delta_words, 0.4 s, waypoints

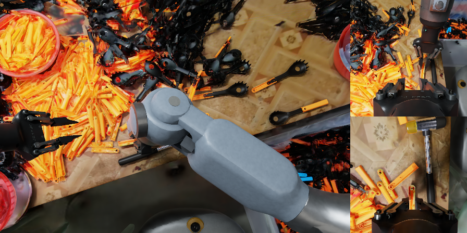R -110 712 54, -33 94 -7, 18 -1 -98, 12. L -217 564 67, 54 82 19, 33 0 -94, 29. Camera 736, 0 99 17, 100 0 0

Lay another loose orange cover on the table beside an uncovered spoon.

R right 63 up 49 away 33 tipaway 1 close 12 L right 0 tipaway 0 open 1
